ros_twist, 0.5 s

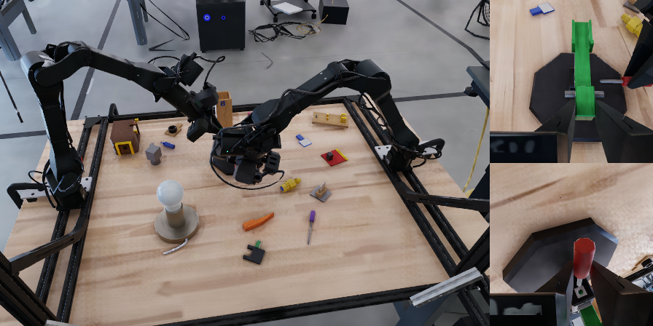R 54 6 56, 55 23 -80, 16 91 37, 13. L 136 51 111, -12 -69 -72, -99 17 0, 16. Camera -659 95 726, 72 -11 -69, -15 -99 0

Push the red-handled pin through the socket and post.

right_twist: {linear: {x: 0.016, y: 0.000, z: 0.001}, angular: {x: 0.00, y: 0.00, z: 0.00}}
right_gripper: {position: 0.000}
left_twist: {linear: {x: 0.000, y: 0.000, z: 0.000}, angular: {x: 0.00, y: 0.00, z: 0.00}}
left_gripper: {position: 0.000}
